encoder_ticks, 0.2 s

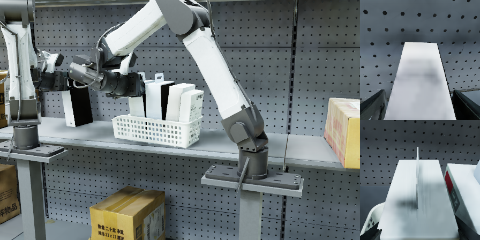R joints 81 121 90 -43 76 67, 230 86 163, 97 -9 -23, -7 -99 12, 48. L joints 38 81 23 40 46 7, 344 423 153, 96 -16 -21, -14 -98 10, 66. Camera -785 -437 305, 92 35 -21, 35 -94 0
2965,3428,3069,1559,2912,2811,48,2478,2968,2312,2501,2570,2124,66

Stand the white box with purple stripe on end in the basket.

2965,3429,3069,1560,2911,2811,61,2478,2968,2312,2501,2570,2124,61
